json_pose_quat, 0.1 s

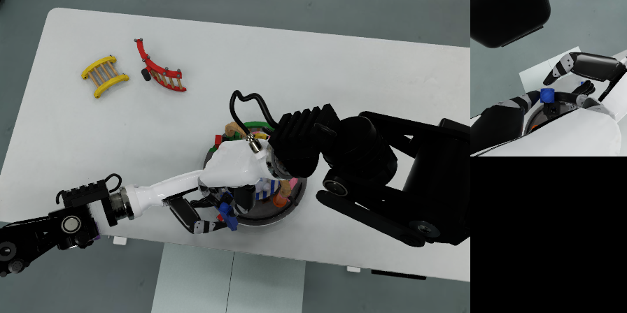R 265 30 201, -58 11 -80, 41 89 -18, 14, tips -25 137 200, -32 170 214, -39 127 163, -60 130 156, -82 134 150. L 262 23 170, -46 -89 -3, 88 -46 -9, 33, tips 28 113 189, 30 182 200, 37 127 148, 58 132 142, 80 136 135. Camera 184 -1 773, 29 4 -96, 9 -100 -1
{"right": {"position": [0.265, 0.030, 0.201], "rotation": [0.312, -0.232, -0.921, 0.021], "gripper": 0.014, "thumb": [-0.025, 0.137, 0.200], "index": [-0.032, 0.170, 0.214], "middle": [-0.039, 0.127, 0.163], "ring": [-0.060, 0.130, 0.156], "little": [-0.082, 0.134, 0.150]}, "left": {"position": [0.262, 0.023, 0.170], "rotation": [0.334, 0.598, 0.399, -0.610], "gripper": 0.033, "thumb": [0.028, 0.113, 0.189], "index": [0.030, 0.182, 0.200], "middle": [0.037, 0.127, 0.148], "ring": [0.058, 0.132, 0.142], "little": [0.080, 0.136, 0.135]}}

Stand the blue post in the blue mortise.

{"right": {"position": [0.265, 0.031, 0.201], "rotation": [0.312, -0.231, -0.921, 0.020], "gripper": 0.000, "index": [-0.032, 0.171, 0.214]}, "left": {"position": [0.261, 0.022, 0.170], "gripper": 0.000, "thumb": [0.028, 0.118, 0.189], "index": [0.030, 0.171, 0.199]}}
